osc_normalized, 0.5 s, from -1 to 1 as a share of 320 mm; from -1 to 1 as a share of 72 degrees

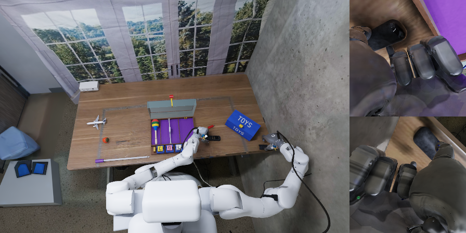R 423 -655 42, -1 -17 -99, -100 6 0, 51, tips -50 -137 243, -47 -198 243, -15 -141 140, 8 -146 132, 23 -149 128. L 491 -250 12, 0 -24 -97, 100 0 0, 37, tips -63 138 232, -64 184 233, -27 144 136, -6 144 133, 13 147 129. Camera -112 -8 1353, 51 0 -86, 0 -100 0

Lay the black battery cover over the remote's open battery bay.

[-0.009, -0.017, -0.086, 0.000, 0.000, 0.000, -0.08, 0.000, 0.000, 0.000, 0.000, 0.000, 0.000, 0.000, 0.000, 0.000, 0.000, 0.000, 0.000, 0.000, 0.000, 0.000, 0.000, 0.000, 0.000, 0.000, 0.000, 0.000, 1.00, 0.000, 0.000, 0.000, 0.000, 0.000, 0.000, 0.000, 0.000, 0.000, 0.000, 0.000, 0.000, 0.000, 0.000, 0.000]
